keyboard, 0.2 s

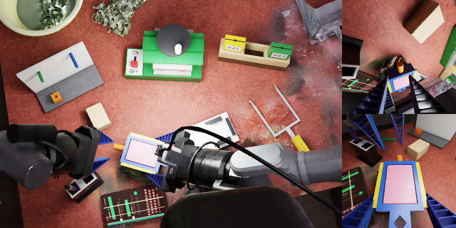R -48 1070 143, -81 54 22, 27 1 96, 86. L -155 1033 154, 43 88 21, 26 -34 91, 43. Camera 1120, 0 97 23, 100 0 0

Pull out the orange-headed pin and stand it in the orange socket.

R> f1 x40 L> d6 f10 w5 k1 x1
